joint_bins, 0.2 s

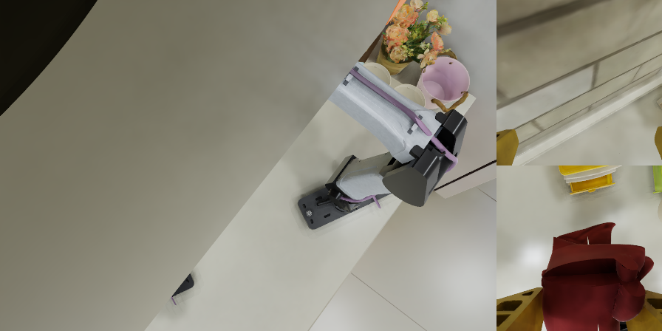R joints 28 78 84 -90 4 23, 207 -133 239, 13 0 -99, 7 -100 1, 52. L joints -23 53 66 -49 -18 -13, 272 168 317, 83 -2 -56, -2 -100 1, 94. Camera -68 29 1027, 21 -10 -97, -42 -91 0

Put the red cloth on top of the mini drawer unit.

104 138 139 129 125 106 132 128 128 128 128 128 128 255
